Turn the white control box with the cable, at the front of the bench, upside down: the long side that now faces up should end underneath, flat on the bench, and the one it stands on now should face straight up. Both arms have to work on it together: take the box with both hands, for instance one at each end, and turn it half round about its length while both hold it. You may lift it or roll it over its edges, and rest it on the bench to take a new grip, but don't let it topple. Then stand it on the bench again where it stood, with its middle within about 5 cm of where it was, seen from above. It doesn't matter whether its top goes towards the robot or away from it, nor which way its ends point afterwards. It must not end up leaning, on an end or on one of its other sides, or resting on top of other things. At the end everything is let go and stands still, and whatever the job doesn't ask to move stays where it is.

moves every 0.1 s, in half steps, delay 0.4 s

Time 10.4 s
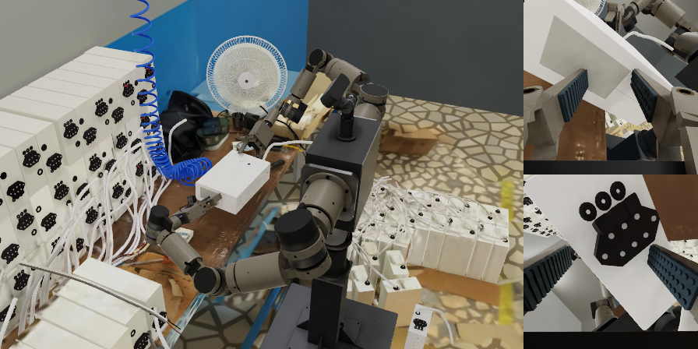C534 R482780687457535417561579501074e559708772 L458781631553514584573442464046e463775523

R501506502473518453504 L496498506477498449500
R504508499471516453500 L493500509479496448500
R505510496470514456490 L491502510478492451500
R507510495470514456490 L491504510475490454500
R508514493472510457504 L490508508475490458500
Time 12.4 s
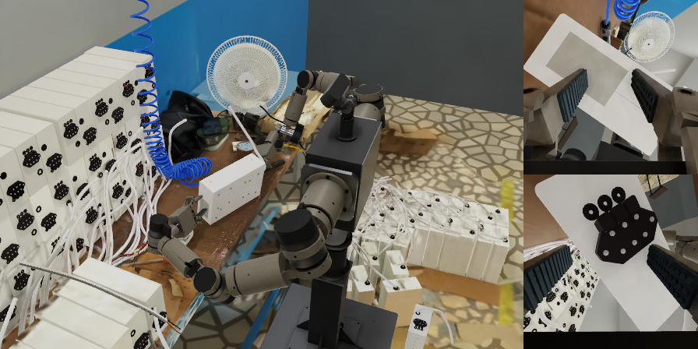C534 R487796683464516408584462460073e548729768 L445793637535516592471408527046e463774520

L505494502
L505494502
L505496502
L505496502
L505496502
L505496502
L505494502
L505494502
L505496502
R500500500497500497500 L505498502499502498500
R503500503 L505498502497502497500
R503506501496502491500 L503504503493500494500
R500512500494504485500 L503508501492500490500
R500514500494504485500 L503508501492502490500
R503514501494502485500 L503508503490502491500
R502514499494502485500 L503508503490502491500
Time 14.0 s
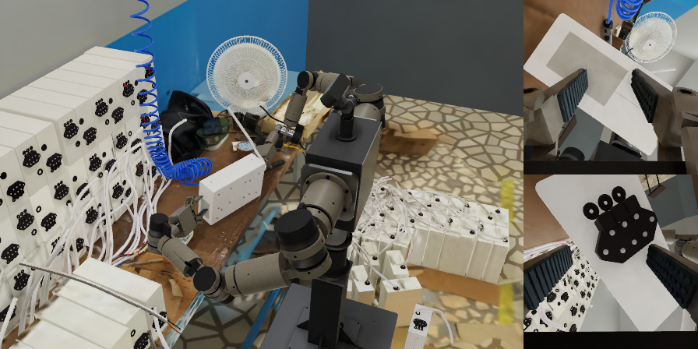C534 R488797683464516408583460461072e548730768 L446793637536517592468410529046e463774521

R500514500495502487500 L503510501492502490500
R500508500495502493500 L503504503
R499504498 L503500503
R500500500
L502496499
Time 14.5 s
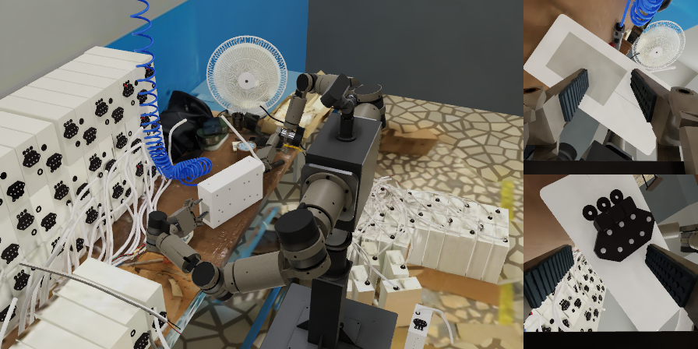C534 R488801684464516408575447461070e547732767 L446797637538523590459417538045e462772523

R504500505 L499496496
R506500509 L497496497
R511500517 L493492494499500503500
R516498524 L491486488495500504500
R517496532 L490478487491502506500
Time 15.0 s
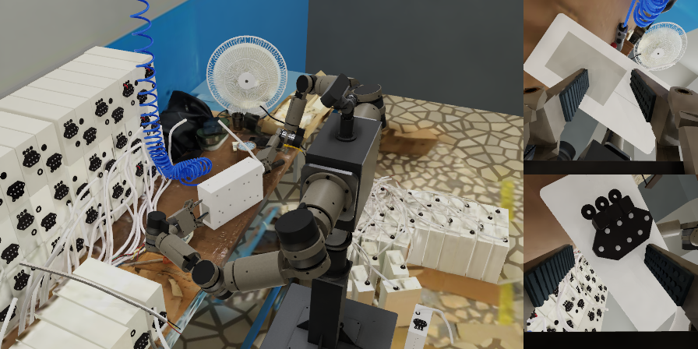C534 R489801684464515408574445462068e548733767 L446798637538523589458418539044e462771524

R517496538 L489470489490502506500
R515496537 L493466492487500505500
R513496533 L495464493486500508500
R507498523 L497474497491502506500
R503500514 L497482499495502504500
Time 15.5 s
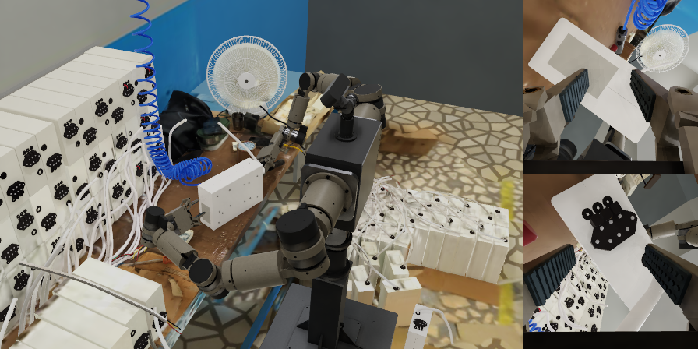C534 R493800690464515408574445462068e551732770 L443794634538528588461419543044e460768522

R503500507 L498490501
L501496502
L503498501
hold
hold
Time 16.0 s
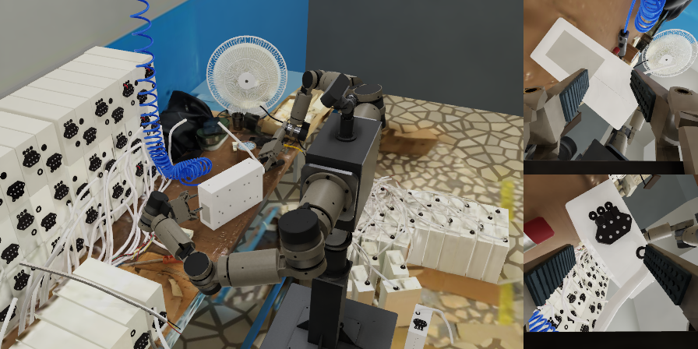C534 R495800697464515408574445462068e554731773 L442788633537538585464422551044e457760520

hold
hold
hold
hold
hold
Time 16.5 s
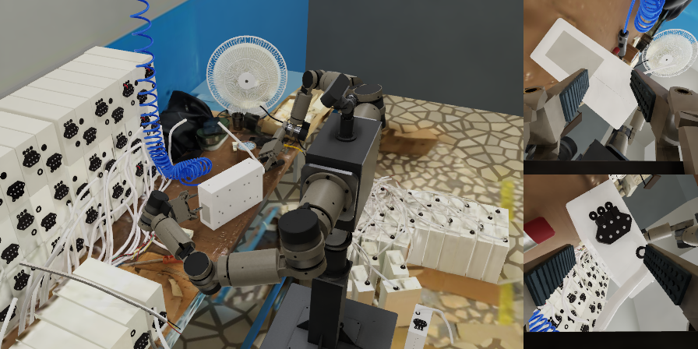C534 R495800697464515408574445462068e554731773 L442788633537538585464421551044e457760520

hold
hold
hold
hold
hold
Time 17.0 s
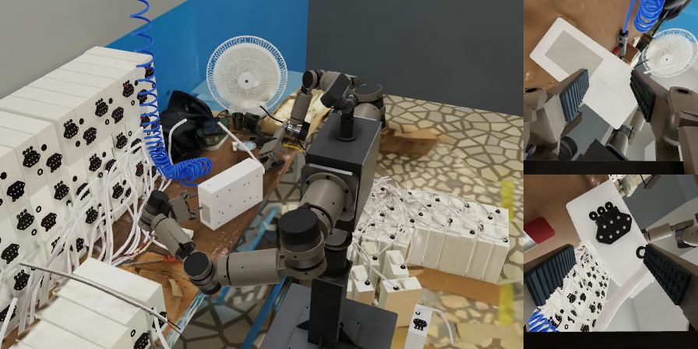C534 R495800697464515408574445462068e554731773 L442788633537538585465421551044e457760520

hold
hold
hold
hold
hold
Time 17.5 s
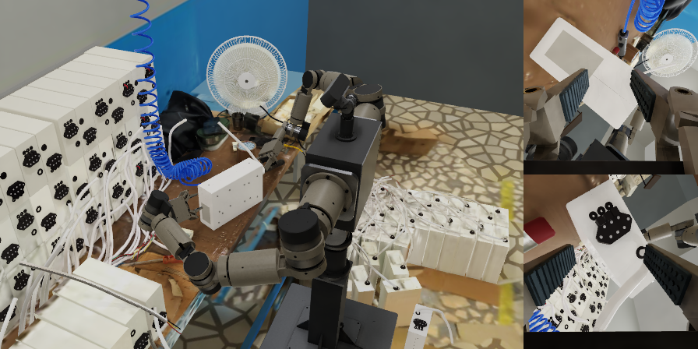C534 R495800697464515408574445462068e554731773 L442788633537538585465421551044e457760520

done
